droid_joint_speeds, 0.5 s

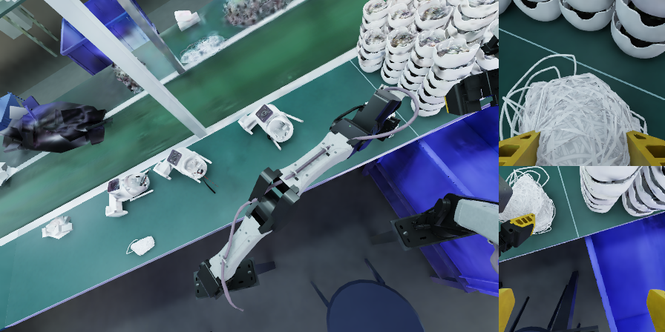R joints -29 65 74 -78 -7 -19, 209 -403 248, 38 -6 -92, -15 -99 0, 93. L joints -63 157 140 -25 -6 -5, 332 -301 69, 44 -62 -65, -82 -57 -1, 51. Camera 6 6 719, 43 18 -89, -22 -93 -29

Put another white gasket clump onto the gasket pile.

[0.00, 0.00, 0.00, 0.00, 0.00, 0.00, 0.00, 0.00, 0.00, -0.01, 0.01, 0.00, 0.00, 0.88]
